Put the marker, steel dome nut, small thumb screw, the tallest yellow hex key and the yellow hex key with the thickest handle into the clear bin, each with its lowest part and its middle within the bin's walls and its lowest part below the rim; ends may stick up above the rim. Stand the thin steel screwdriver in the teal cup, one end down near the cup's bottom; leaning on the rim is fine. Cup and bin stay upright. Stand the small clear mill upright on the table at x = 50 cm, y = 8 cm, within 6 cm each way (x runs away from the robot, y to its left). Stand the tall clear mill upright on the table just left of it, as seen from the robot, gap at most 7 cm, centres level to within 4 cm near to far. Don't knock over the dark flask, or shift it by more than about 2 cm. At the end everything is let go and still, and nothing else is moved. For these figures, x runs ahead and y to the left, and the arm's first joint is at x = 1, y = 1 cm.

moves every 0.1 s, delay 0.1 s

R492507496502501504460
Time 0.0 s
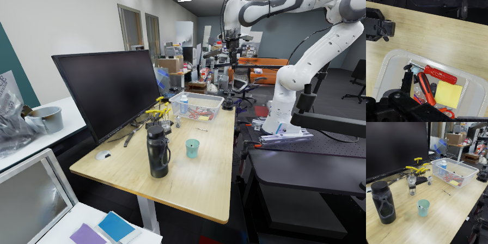C529 R581541500519598512486514402088e678469444

R484514492505502508460
R475524486508504513460
R472530481510505517460
R480525482509504515475
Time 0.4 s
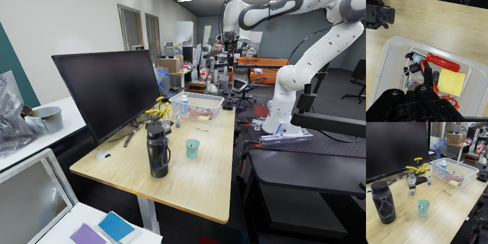C529 R573547498510598517482519403046e678470444

R482526483510504516484
R481526486512504518500
R487519491511503515500
R489522496514503515500
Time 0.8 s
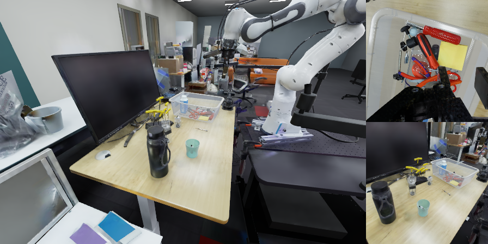C529 R565556494496597525476524406030e679471441

R488524502517503517500
R490526512521503516500
R495529520524502514500
R504524531525501509500
